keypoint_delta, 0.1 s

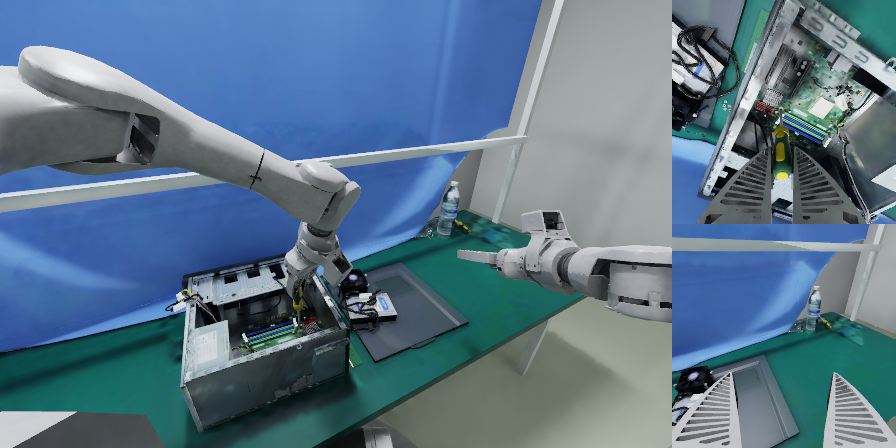R 370 367 561, -2 47 88, 100 2 1, 119. L -100 469 548, -29 91 29, -62 5 -78, 26. Base. Camera 655, 0 45 89, 100 0 0

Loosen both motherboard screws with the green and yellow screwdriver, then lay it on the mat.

R500500500504500500495500500 L504500503515500512479502474 B500500501
